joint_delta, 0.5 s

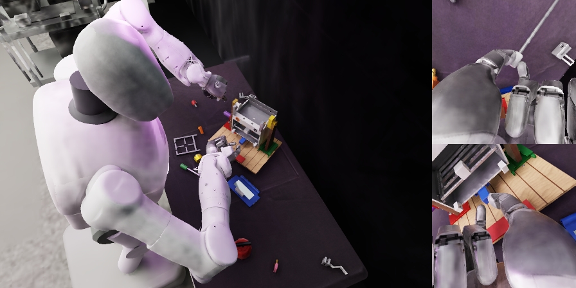R joints 61 -40 0 101 121 -4 14, 451 11 92, 96 24 -17, 27 -94 22, 13, tips -46 -83 193, -43 -101 192, -27 -77 96, -7 -80 91, 11 -88 81. L joints 116 -44 -62 92 -112 -6 -14, 498 299 73, 25 38 -89, 88 -47 4, 10, tips -44 86 189, -44 103 190, -27 77 97, -6 80 92, 12 87 83. Camera 120 -559 1063, 22 52 -83, 92 -40 -1

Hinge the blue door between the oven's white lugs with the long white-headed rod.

R600465410556238428534511t498503501i498495502m500500500r500500500 L529403588521790581542490l500500500
